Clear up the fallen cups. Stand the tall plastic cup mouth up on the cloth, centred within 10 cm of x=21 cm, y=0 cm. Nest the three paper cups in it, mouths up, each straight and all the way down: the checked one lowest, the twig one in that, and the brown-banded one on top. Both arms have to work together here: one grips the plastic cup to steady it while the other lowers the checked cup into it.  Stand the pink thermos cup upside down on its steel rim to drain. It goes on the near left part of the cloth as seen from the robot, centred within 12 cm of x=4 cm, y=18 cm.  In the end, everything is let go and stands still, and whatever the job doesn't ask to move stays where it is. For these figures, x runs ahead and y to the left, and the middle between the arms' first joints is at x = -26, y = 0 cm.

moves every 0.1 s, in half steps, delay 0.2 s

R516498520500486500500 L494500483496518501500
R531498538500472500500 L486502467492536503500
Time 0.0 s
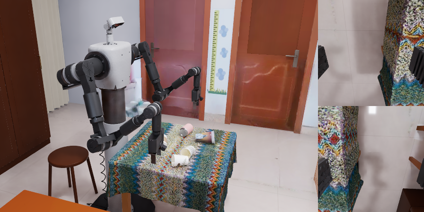C520 R496700585498600502469501405080e431680598 L571700782500600499466499406080e509680808

R554496566501452497500 L478500444488560502500
R571492585501438497500 L471500427484580504500
R577490593501434497500 L467500422483586500500
R577490595501434497500 L469500422480586499500e508496499
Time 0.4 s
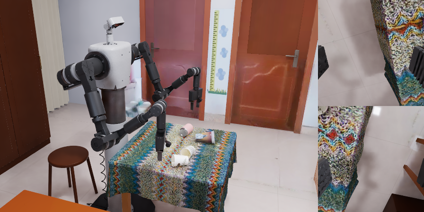C520 R504700596498600501496501400080e436677600 L568700773496600492434492425080e510680809

R577490595501434497500 L467500422480586497500e508496497
R580488596499434498500 L469500420476584494500
R579488595499434498500 L469500420476582492500
R577490595501434497500 L470502424477580489500
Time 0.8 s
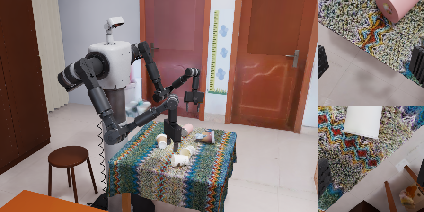C520 R518698613500600502540502408080e446671603 L562699758491598483404487476080e512679810

R566500580501444497500 L473512433479566490500
R555512569499454498500 L476522445482550492500
R534534545500472500500 L479538459490530495500
R519548527500486500500 L481550471496514499500
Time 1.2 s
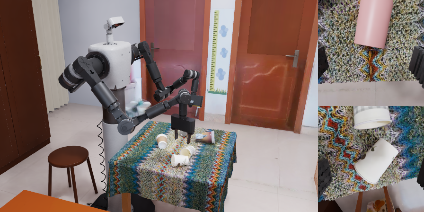C520 R535697633501600502581500441080e459661610 L556700740485595472409497541080e515677812

R503552509 L484548480498506501500
R497548503 L487540488
R496534499 L491526493
R496520499 L494514496
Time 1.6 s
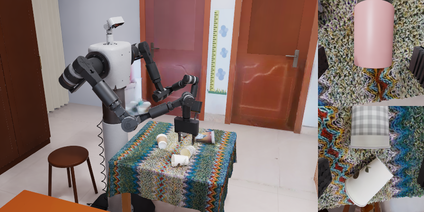C520 R540704638503600502586498450080e461659613 L553709735483594471414501551080e513678812

R497510499 L497506497
R497506499 L497502497
R497504499
R497504499
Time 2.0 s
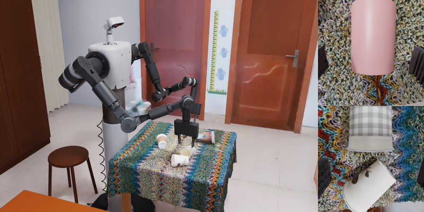C520 R540707638502600502586499450080e460660613 L553712734483594471414500551080e512679812

hold
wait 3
R498516501 L494512496
R496530499499502503500 L491524493
R494550500 L486544486498502501500
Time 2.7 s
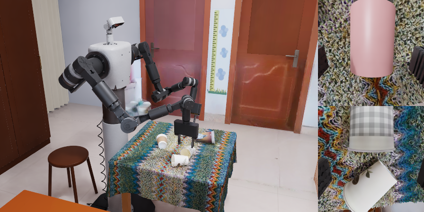C520 R540708638502600502586499450080e460661613 L552712733483594471414500551080e511680812

R494564502 L483558483
R493560505 L484554485
R494550502 L487544488
R498532501 L493528492
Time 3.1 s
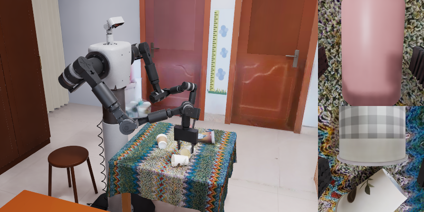C520 R540719638501600501586500449080e458663614 L550721730483594470414501551080e508682812

R498520501 L494518496
R501510502500500500494 L497508497500500500494
R501504502500500500494 L497504499500500500494
R500500500500500500489 L500500500500500500489
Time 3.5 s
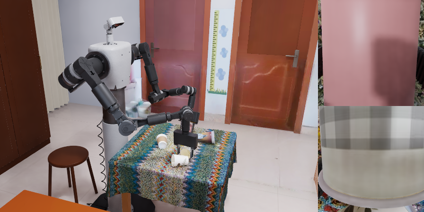C520 R539725638501600501586500449078e456665615 L549726729483594470414501551078e506683812

R500500500500500500489 L500500500500500500489
R500500500500500500489 L500500500500500500489
R500500500500500500494 L500500500500500500489
R500500500500500500494 L500500500500500500494
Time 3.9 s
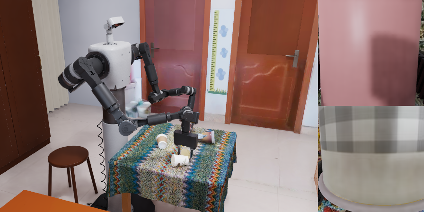C520 R539725638501600501586500449073e456665615 L548727729483594470414501551066e505683812

R500482500500500500494 L500480500500500500494
R500464500500500500504 L500462500501500502494
R502444499504510501500 L504444492499490504504
R501430502511518500500 L506434487499480509500
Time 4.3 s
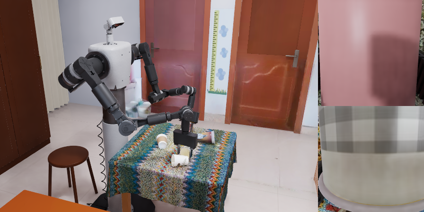C520 R538724639500600501586501449073e457665615 L548725729482594471414500551066e506683811

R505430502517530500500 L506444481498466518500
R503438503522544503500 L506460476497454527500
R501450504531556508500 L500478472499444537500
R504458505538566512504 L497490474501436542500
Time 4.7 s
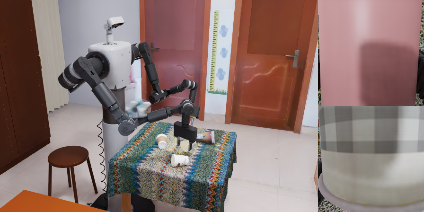C520 R538710639500599511575507434071e458664616 L548714726479592467406490533066e507682805

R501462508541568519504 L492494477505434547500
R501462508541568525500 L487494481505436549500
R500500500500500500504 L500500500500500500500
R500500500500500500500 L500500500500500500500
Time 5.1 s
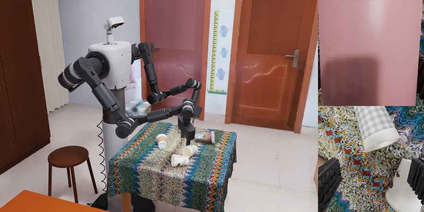C520 R539700640501593537533534412061e459664619 L548711722469584456410459486066e503682796

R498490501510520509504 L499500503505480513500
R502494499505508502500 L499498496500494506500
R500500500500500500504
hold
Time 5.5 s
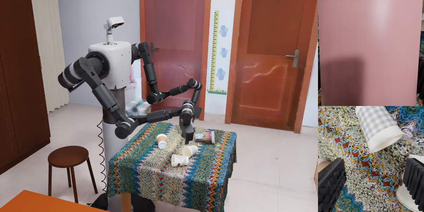C520 R539700640501591541526539412052e459664620 L548711722468583455413455479066e501682793

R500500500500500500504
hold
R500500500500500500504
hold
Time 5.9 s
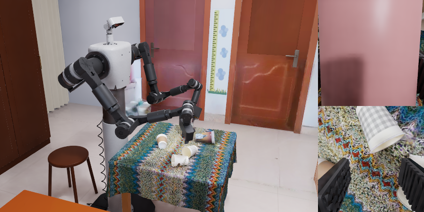C520 R539700640501591541526539412044e459664620 L548712722467583455413455479066e501682793

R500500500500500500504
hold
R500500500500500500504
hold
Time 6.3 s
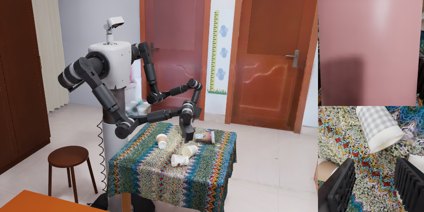C520 R539700640501591541526539412035e459664620 L548712722467583455413455479066e501682793

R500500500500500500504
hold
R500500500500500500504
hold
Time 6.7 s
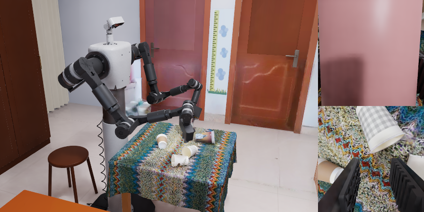C520 R539700640501591541526539412027e459664620 L548712722467583455413455479066e501682793

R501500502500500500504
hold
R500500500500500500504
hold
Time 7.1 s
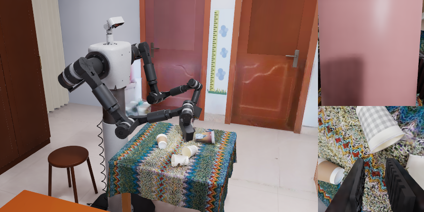C520 R539700640501591541526539412018e459664620 L548712722467583455413455479066e501682793

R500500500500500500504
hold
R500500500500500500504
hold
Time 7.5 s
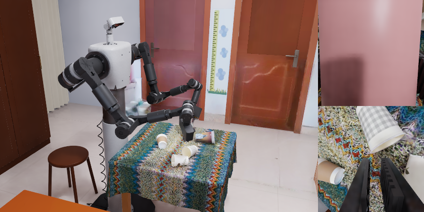C520 R539700640501591541526539412009e459664620 L548712722467583455413455479066e501682793

R500500500500500500504
hold
R500500500500500500504
hold
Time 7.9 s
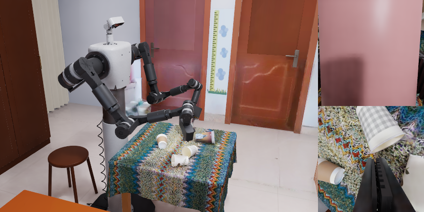C520 R539700640501591541526539412001e459664620 L548712722467583455413455479066e501682793

hold
L498500494502486510500
L498500490503474520500
L495498487507458536500e499498492
L491494486510444550500e497498492
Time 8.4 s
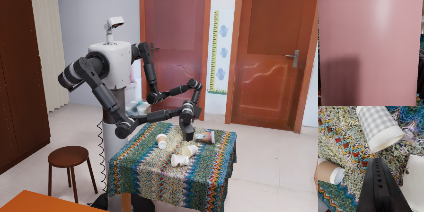C520 R539700640501591541526539412000e459664620 L548711722466582453417451473066e500682792

L484496497511444553500
L475496503512446555500
L467496510515450558500e474510499
L458496520516452560500e471516515
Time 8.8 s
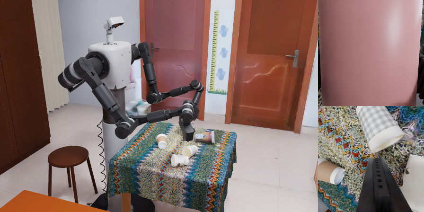C520 R539700640501591541526539412000e459664620 L545710720459573445457431442066e498682789

L452500539519454559500
L446500543520454561500
L435498549521458563500e442524517
L427498557521460565500e438528529
